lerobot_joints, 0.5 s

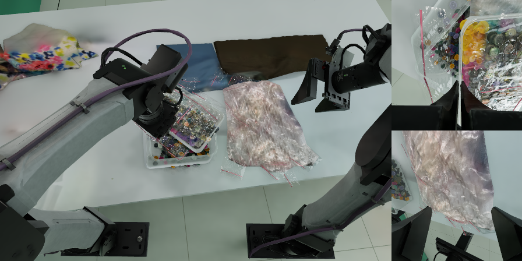R joints -24 109 85 -61 -31 -18, 344 -299 110, 29 44 -85, -1 -89 -46, 86. L joints -32 84 68 -63 -14 -84, 250 83 141, 29 9 -95, 78 -60 18, 2. Camera -16 3 701, 42 1 -91, 1 -100 0
{"right_j1.pos": -24.1, "right_j2.pos": 108.9, "right_j3.pos": 85.2, "right_j4.pos": -60.9, "right_j5.pos": -30.9, "right_j6.pos": -18.0, "right_grip.pos": 99, "left_j1.pos": -31.8, "left_j2.pos": 83.8, "left_j3.pos": 68.2, "left_j4.pos": -62.8, "left_j5.pos": -13.5, "left_j6.pos": -84.3, "left_grip.pos": 3}

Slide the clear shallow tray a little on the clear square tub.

{"right_j1.pos": -24.1, "right_j2.pos": 108.9, "right_j3.pos": 85.2, "right_j4.pos": -60.9, "right_j5.pos": -30.9, "right_j6.pos": -18.0, "right_grip.pos": 100, "left_j1.pos": -30.9, "left_j2.pos": 80.5, "left_j3.pos": 67.6, "left_j4.pos": -63.8, "left_j5.pos": -12.5, "left_j6.pos": -80.4, "left_grip.pos": 0}
